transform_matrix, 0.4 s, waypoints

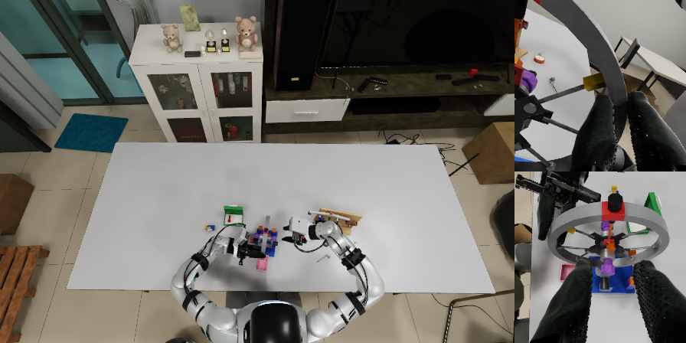R 290 -65 255, 14 78 -61, 98 -18 -1, 28. L 237 14 194, -19 -98 1, -86 17 48, 10. Camera 28 42 1169, 49 -1 -87, -1 -100 0
right matrix: 0.116 0.984 0.139 0.290 0.600 -0.181 0.779 -0.065 0.792 -0.007 -0.611 0.255; gripper: 0.028
left matrix: 0.470 -0.861 -0.192 0.237 -0.085 0.172 -0.981 0.014 0.878 0.478 0.007 0.194; gripper: 0.010

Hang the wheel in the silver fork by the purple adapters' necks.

right matrix: 0.117 0.984 0.138 0.290 0.599 -0.181 0.780 -0.065 0.792 -0.008 -0.611 0.255; gripper: 0.029
left matrix: 0.468 -0.859 -0.208 0.234 -0.087 0.190 -0.978 0.014 0.879 0.476 0.014 0.181; gripper: 0.000
